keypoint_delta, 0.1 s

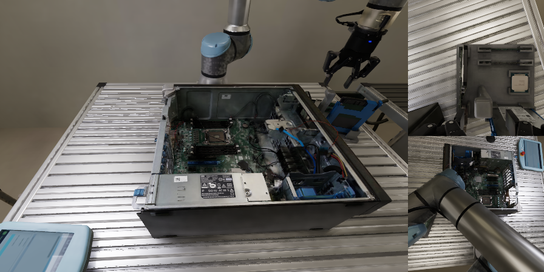R 463 299 553, -1 100 0, 96 1 -28, 59. Camera 477, 2 72 70, 100 -3 0

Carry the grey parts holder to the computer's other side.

R500537501495501502504501500
